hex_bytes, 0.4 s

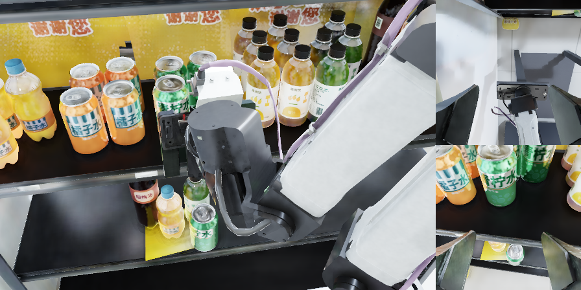R -30 400 437, -28 19 94, 96 4 28, 83. L -359 175 300, -9 89 45, 98 0 18, 87. Camera 486, 0 69 73, 100 0 0

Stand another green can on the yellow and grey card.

8A283E8C885E8187EC0D2800800800800800800000
